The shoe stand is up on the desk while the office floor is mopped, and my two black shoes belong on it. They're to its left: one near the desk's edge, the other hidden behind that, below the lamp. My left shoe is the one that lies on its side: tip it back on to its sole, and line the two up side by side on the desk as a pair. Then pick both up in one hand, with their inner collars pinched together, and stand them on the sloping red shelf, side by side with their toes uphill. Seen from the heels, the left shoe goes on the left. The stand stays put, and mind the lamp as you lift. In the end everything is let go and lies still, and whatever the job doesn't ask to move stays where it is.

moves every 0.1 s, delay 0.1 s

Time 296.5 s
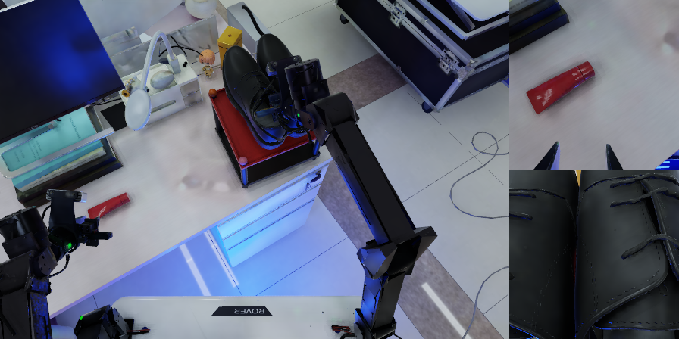C563 R512659378473569567594505534014 L403684312505576565600499494029

R489499509503495506490
R488497507503494506490
R487495506503494506490
R487495505503494506490
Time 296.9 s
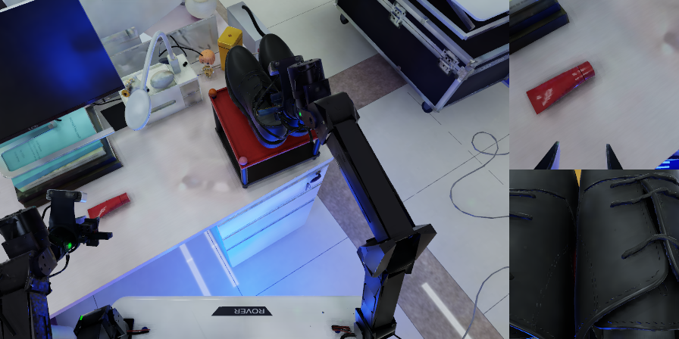C563 R513660380473569567594505533014 L403684312505576565600499494029

R487495505503495506490
R487495506503495506490
R489495504502496505490
R493497502501497503490
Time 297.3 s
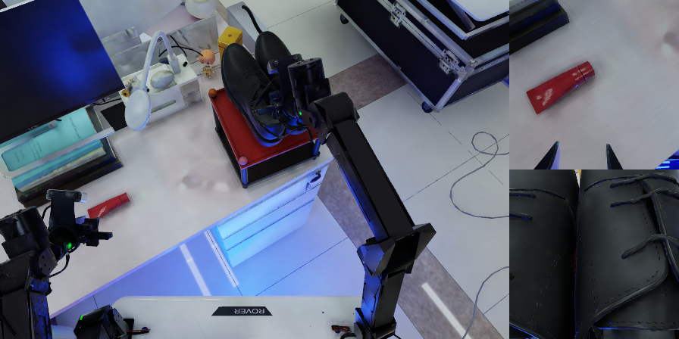C563 R511659381469567567593507536014 L403684312505576565600499494029

R497498501
R498497501
R499497501
R499498501
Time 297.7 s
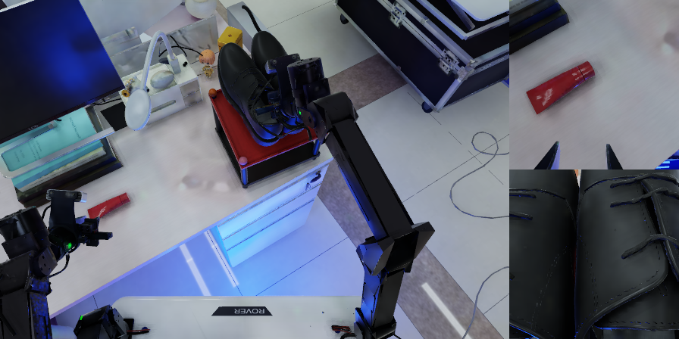C563 R510659381467567567592509537014 L403684312505576565600499494029

hold
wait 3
R501504499501499500490
R501507499502498500490
R502511498
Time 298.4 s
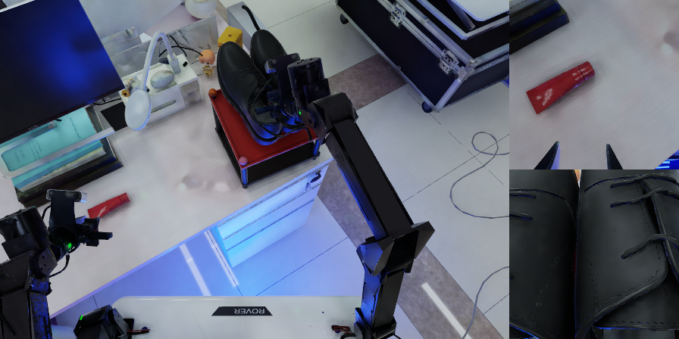C563 R510660382466566567592509538014 L403684312505576565600499494029

R502511498
R501510498
R500509498
R500509498
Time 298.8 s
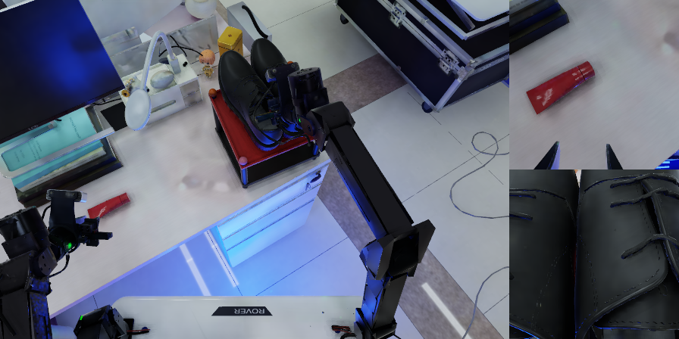C563 R510667381466566567592508539014 L403684312505576565600499494029

R500509498
R500507498
R500507498
R500506498500500500521
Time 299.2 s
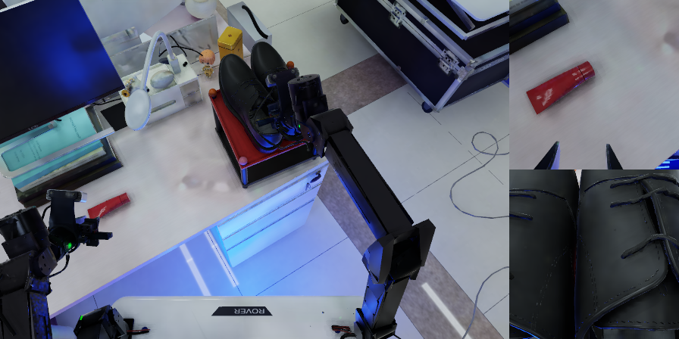C563 R510670381465565568592508539014 L403684312505576565600499494029

R500505498499500499521
R501507496498500499516
R503517492494500498500
R504521491492500497500
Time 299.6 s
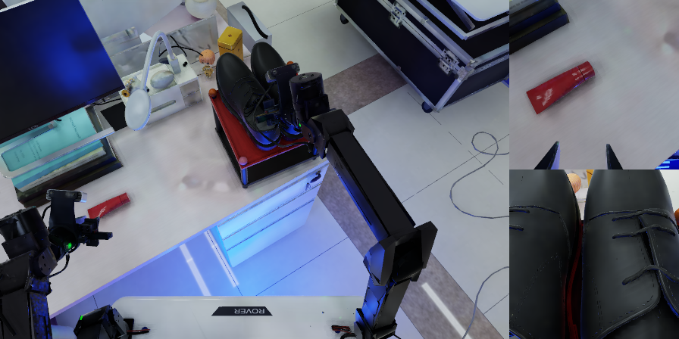C563 R509665383463559572591508541034 L403684312505576565600499494029

R503521491492500497500
R503520491492501497500
R507510487494501498500
R510499482496501498500
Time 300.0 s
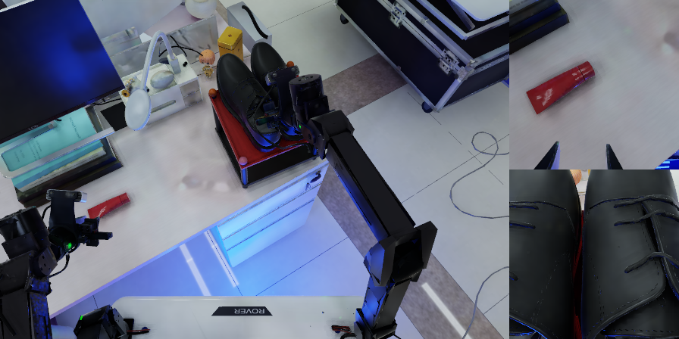C563 R510667382463561570591508541034 L403684312505576565600499494029

R514489473495501498500
R518484467495500498500
R516473472494500498500
R511463479494500498500
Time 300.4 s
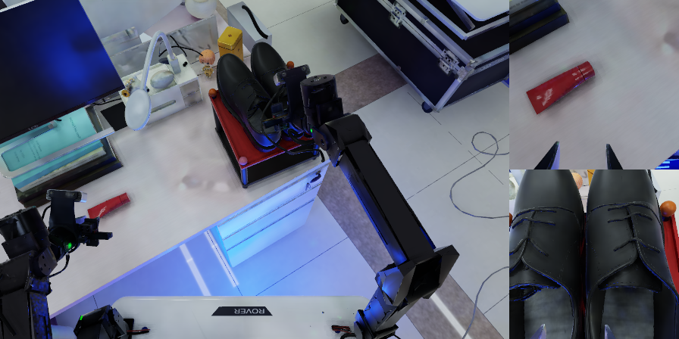C563 R514656374463560571591508540034 L403684312505576565600499494029

R506482487494500497500
R504508492492500497500
R503523495491500496500
R502518497494500497500
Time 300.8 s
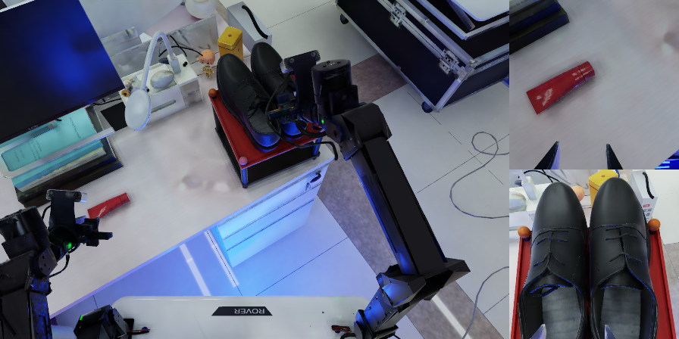C563 R516645370463560571591508540034 L403684312505576565600499494029

R501515498495500498500
R501514498495500498500
R501512498496500498500
R501508499497500499500
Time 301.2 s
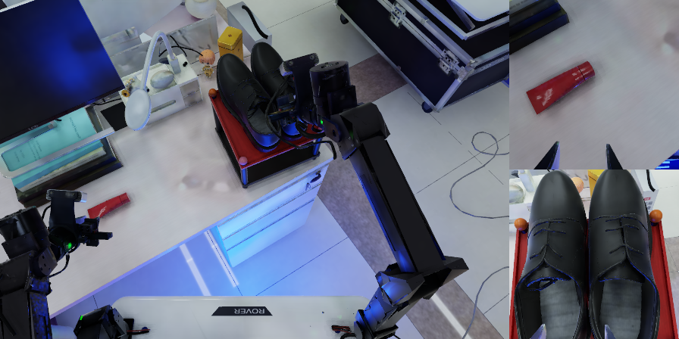C563 R516648370464563569591508540034 L403684312505576565600499494029

R501504500
R500503500
hold
hold
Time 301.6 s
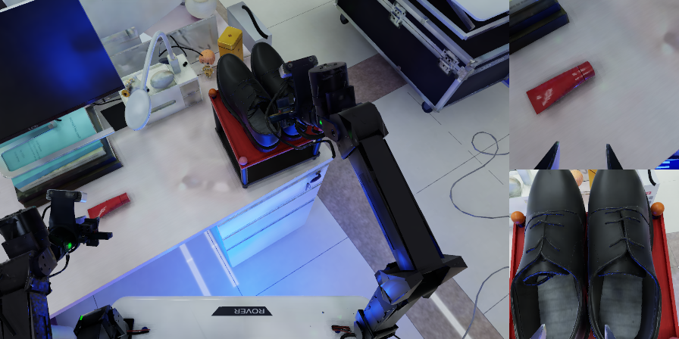C563 R516649369465564568591508540034 L403684312505576565600499494029

hold
hold
hold
hold
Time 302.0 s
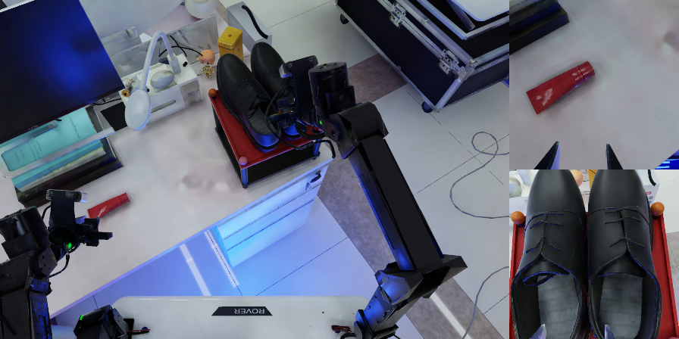C563 R516649369465564568591508540034 L403684312505576565600499494029

hold
hold
hold
hold
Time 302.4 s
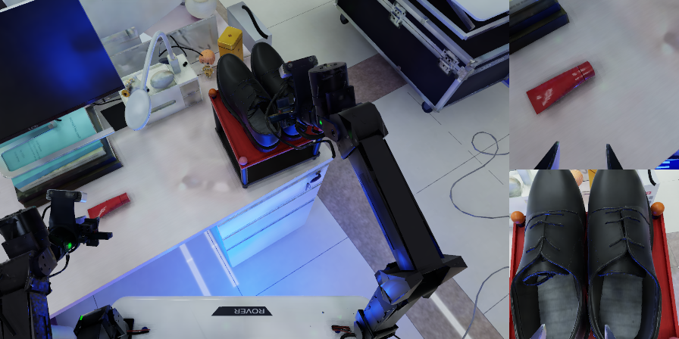C563 R516649369465564568591508540034 L403684312505576565600499494029

hold
hold
hold
hold
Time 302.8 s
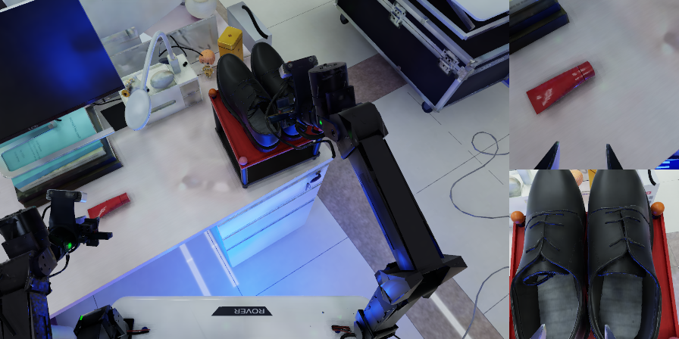C563 R516649369465564568591508540034 L403684312505576565600499494029

done
